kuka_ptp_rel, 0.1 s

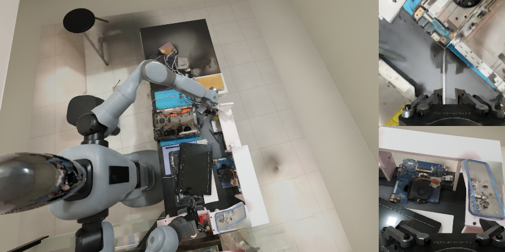R joints -105 -21 76 136 148 -28 56, 428 -217 305, 58 9 -81, 16 -99 1, 102. L joints 143 51 -63 -68 -13 -26 49, 556 359 51, 0 0 -100, -68 74 0, 20. Camera 383 -48 1165, 4 29 -96, 99 -16 0

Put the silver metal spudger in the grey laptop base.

L: PTP_REL {A1 0.78, A2 0.37, A3 -0.10, A4 0.80, A5 0.03, A6 -0.20, A7 -0.36}
L: GRIP(19.9)
